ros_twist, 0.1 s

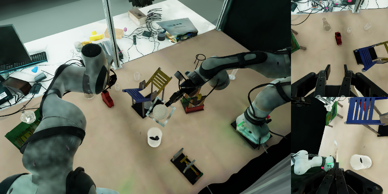R 246 -2 328, 4 83 -56, 27 -55 -79, 0. L 457 264 410, 28 -9 -96, -9 -99 7, 40. Camera -189 381 1154, 52 -29 -80, -49 -87 0

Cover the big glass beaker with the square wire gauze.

right_twist: {linear: {x: -0.019, y: 0.015, z: -0.105}, angular: {x: 0.24, y: 0.20, z: -0.19}}
right_gripper: {position: 0.000}
left_twist: {linear: {x: 0.000, y: 0.000, z: 0.000}, angular: {x: 0.00, y: 0.00, z: 0.00}}
left_gripper: {position: 0.040}
